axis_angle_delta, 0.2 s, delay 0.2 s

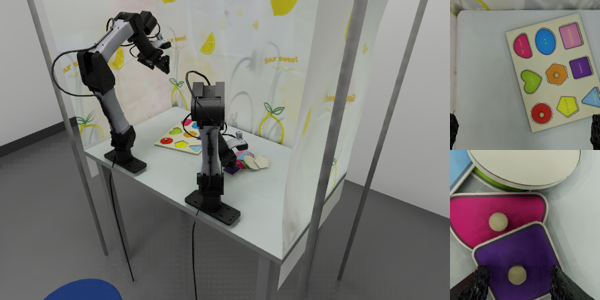R 226 -144 26, 34 -23 -91, -53 -85 1, 45. L 274 267 325, 49 -1 -87, -3 -100 0, 94. Camera -633 -763 787, 67 51 -54, 60 -80 0

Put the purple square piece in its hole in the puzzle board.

right position: 0.3 0.1 -0.3; rotation: 0.84 -0.54 0.01 1.5; gripper: 4.4
